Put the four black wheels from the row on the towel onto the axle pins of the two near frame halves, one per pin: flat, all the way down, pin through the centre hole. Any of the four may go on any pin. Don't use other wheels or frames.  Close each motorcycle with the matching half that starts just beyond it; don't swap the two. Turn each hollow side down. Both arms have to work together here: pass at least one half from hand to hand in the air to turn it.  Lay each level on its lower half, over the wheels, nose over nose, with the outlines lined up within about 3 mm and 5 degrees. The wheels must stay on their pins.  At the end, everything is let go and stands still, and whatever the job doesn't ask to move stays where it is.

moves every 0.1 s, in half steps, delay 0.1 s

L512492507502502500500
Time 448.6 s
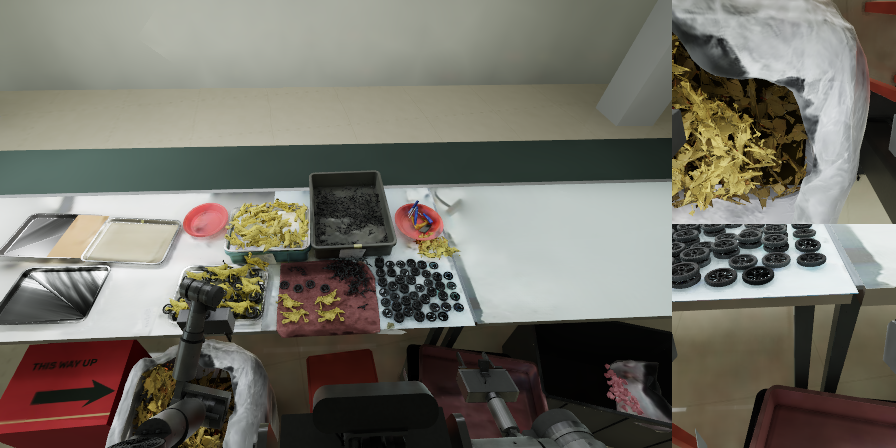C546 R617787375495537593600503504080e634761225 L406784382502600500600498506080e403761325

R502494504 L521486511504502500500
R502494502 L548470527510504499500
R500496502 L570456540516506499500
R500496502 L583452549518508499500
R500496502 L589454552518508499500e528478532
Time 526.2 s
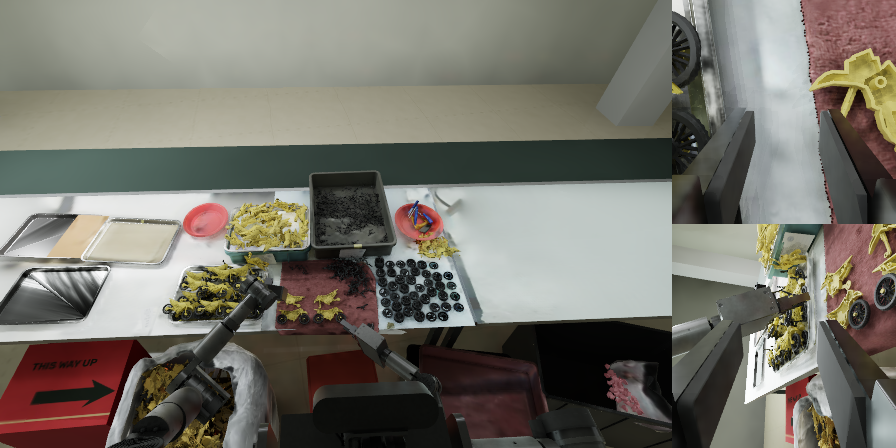C546 R511768390427517566526597503028e590777266 L444796433507590543599500485024e402753335

L508514504500524502500
L502510504502518500500
L502506502502512500500
L498506502500506500500
hold
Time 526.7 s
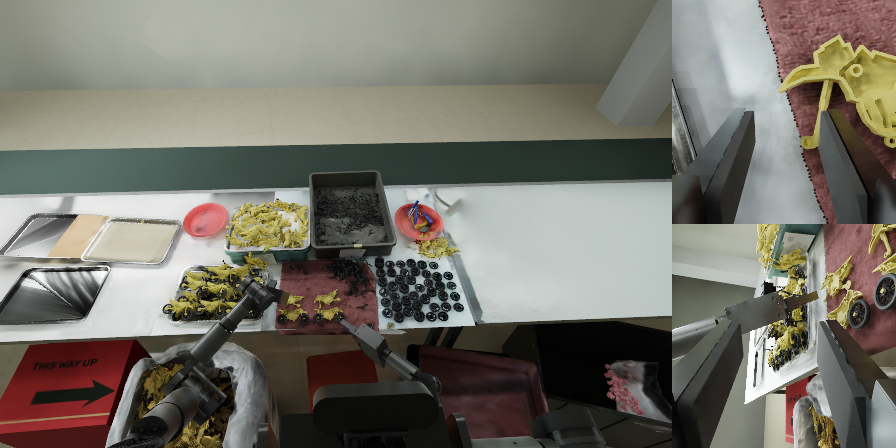C546 R511768390427517566526597503028e590777266 L447799433513590542595500470024e399753334

hold
hold
hold
L508500499500504500500
L516502497500508500500
L512502497500508500500
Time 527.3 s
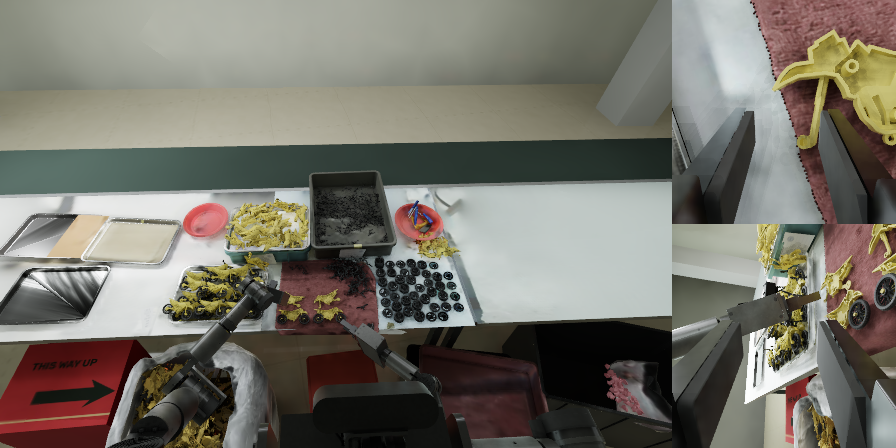C546 R511768390427517566526597503028e590777266 L448800433515590541595500467024e399753334

L506502496
hold
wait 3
L504506500500490500500
L504512498500480500500
L508514497500492500500
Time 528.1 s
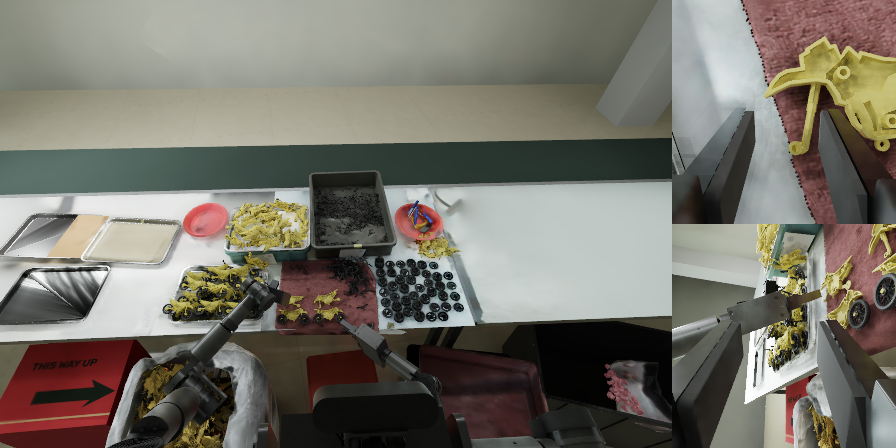C546 R511768390427517566526597503028e590777266 L449800434513589543595500470024e400753334

L506514496500506500500
L500510500500508500500
L498506500500506500500
L498502500500502500495
L498502500500500500495
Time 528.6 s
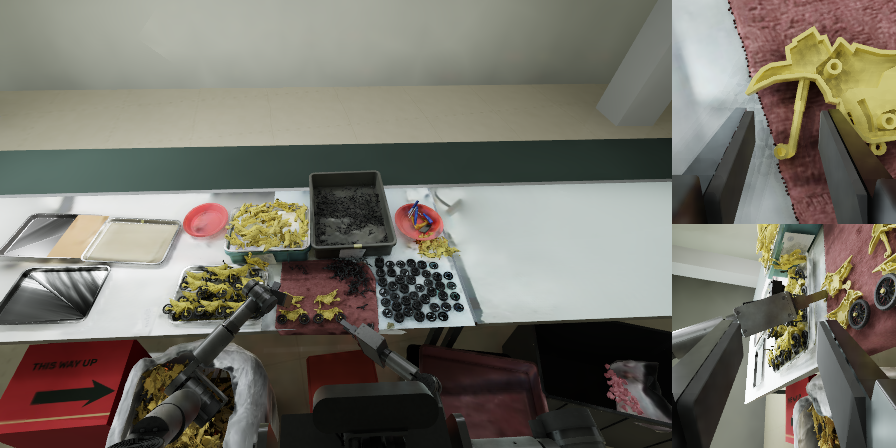C546 R511768390427517566526597503028e590777266 L450802433514589542595500468023e401754334

L500500500500500500492
L500500500500500500492
L500500500500500500492
L498500500498500500493
L500500500500500500495
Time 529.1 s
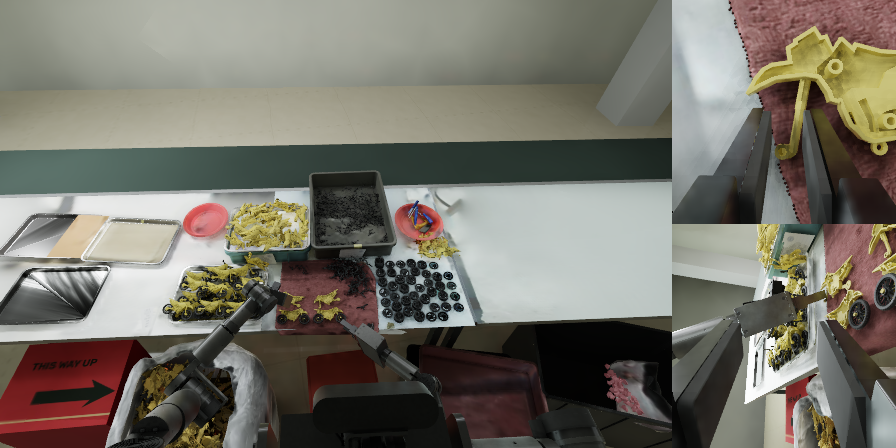C546 R511768390427517566526597503028e590777266 L450802433515590542595500468010e401754334

L500500502500500500495
L500502500500500500495
hold
hold
hold
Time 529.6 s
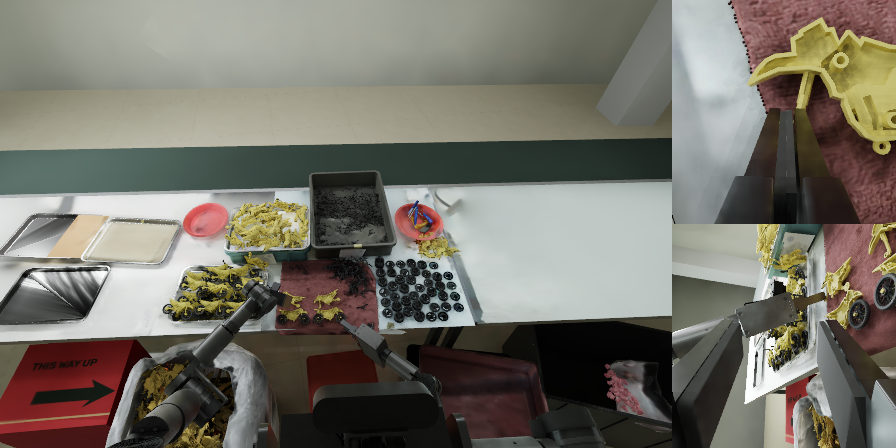C546 R511768390427517566526597503028e590777266 L450803433514590542595500468000e401754334

L500500500500500500506
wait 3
L500500500500500500524
L500500500500500500524
L500500500500500500510
hold
hold
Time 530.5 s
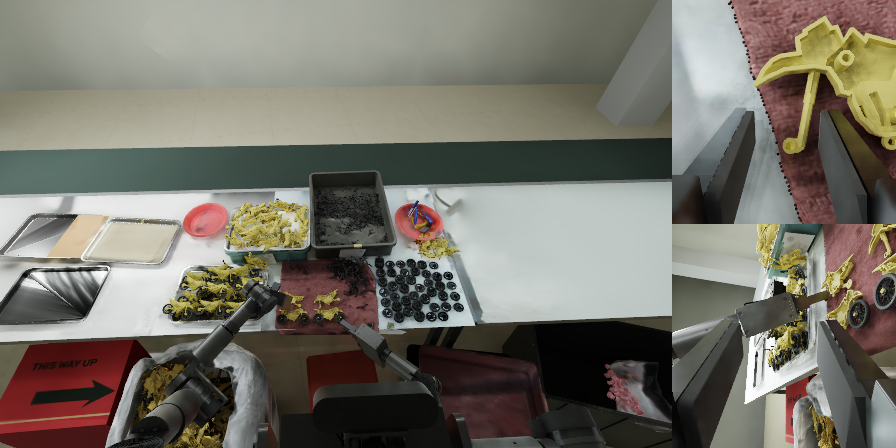C546 R511768390427517566526597503028e590777266 L450803433514590542595500468024e400754334

hold
L500478500
L498458500
L492458505500510500500
L485464511500518500500
L490492507500506500500
L502518500502496500500
